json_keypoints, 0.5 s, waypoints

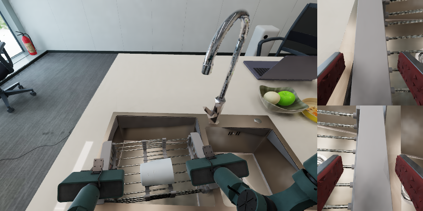R 707 -160 27, 72 0 -69, 12 -98 13, 48. L 663 193 22, 70 17 -69, 11 -99 -13, 50. Base. Camera 426 1 528, 74 0 -67, 0 -100 0
{"right": {"points": [619.9, -159.9, 110.2, 702.4, -126.3, 22.9, 710.8, -193.4, 31.6]}, "left": {"points": [578.9, 172.2, 104.6, 667.3, 158.4, 17.4, 659.4, 226.9, 26.2]}, "base": [0.0, 0.0, 0.000]}

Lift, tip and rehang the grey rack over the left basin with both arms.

{"right": {"points": [619.1, -160.4, 101.2, 701.6, -127.1, 14.0, 710.0, -193.6, 22.6]}, "left": {"points": [579.3, 172.0, 97.6, 667.5, 158.9, 10.5, 659.6, 225.5, 18.6]}}
